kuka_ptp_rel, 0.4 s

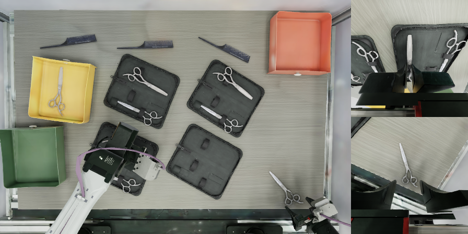R joints -73 78 40 -60 -39 -101, 128 -444 58, 57 28 -77, 43 -90 -1, 69. L joints -27 111 79 -57 15 87, 313 138 41, -13 -24 -96, -92 39 2, 11. Camera 450 -5 844, -3 -2 -100, 1 -100 2

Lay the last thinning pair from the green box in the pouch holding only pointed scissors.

R: GRIP(68.9)
L: PTP_REL {A1 -0.01, A2 0.21, A3 -0.12, A4 0.37, A5 -0.02, A6 -0.01}
L: GRIP(25.0)
